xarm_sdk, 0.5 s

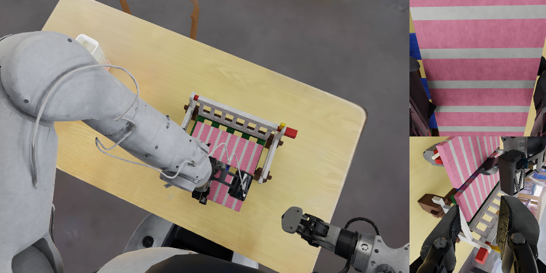R 249 -148 226, 0 87 -50, 17 49 85, 35. L 270 52 94, 1 -26 -97, -100 -2 0, 98. Camera 204 42 920, 22 9 -97, 39 -92 0
right.set_servo_cartesian([248.6, -147.6, 225.6, 120.3, -8.8, 175.2])
right.set_gripper_position(249)
left.set_servo_cartesian([270.1, 52.0, 93.6, -179.8, -14.9, -89.0])
left.set_gripper_position(694)

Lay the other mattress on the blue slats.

right.set_servo_cartesian([248.4, -147.6, 225.5, 120.3, -8.9, 175.2])
right.set_gripper_position(253)
left.set_servo_cartesian([269.4, 52.2, 86.3, -179.9, -14.8, -89.0])
left.set_gripper_position(406)
